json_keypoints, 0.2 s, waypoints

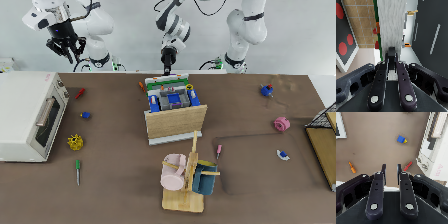R 404 -367 345, 0 0 -100, 12 -99 0, 22. L 321 -15 179, 100 -10 2, -2 0 100, 13. Camera 1031 -35 884, -58 3 -81, 1 100 2
{"right": {"points": [403.9, -367.0, 465.2, 401.9, -346.0, 345.2, 406.9, -387.3, 345.1]}, "left": {"points": [201.4, -3.2, 177.0, 320.5, -14.7, 195.3, 321.1, -14.8, 162.8]}}

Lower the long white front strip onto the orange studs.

{"right": {"points": [404.0, -367.0, 465.2, 401.9, -346.0, 345.2, 407.0, -387.5, 345.2]}, "left": {"points": [201.4, -2.8, 164.9, 320.7, -14.8, 177.1, 321.0, -14.6, 156.7]}}
